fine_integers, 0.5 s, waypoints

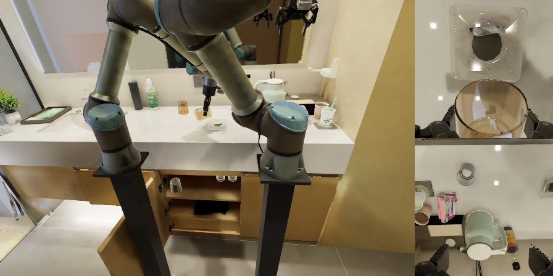R 374 -372 508, 47 2 -88, 1 100 3, 88. L 514 35 98, -1 21 -98, -100 -1 1, 72. Camera -611 -147 574, 86 14 -50, 13 -99 -6
37447,-37171,50844,179,26518,330,8755,51447,3521,9795,-21230,21091,2324,7194

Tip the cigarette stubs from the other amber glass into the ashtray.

37447,-37172,50846,179,26518,329,8760,51520,3071,8693,-19765,19608,4626,3139
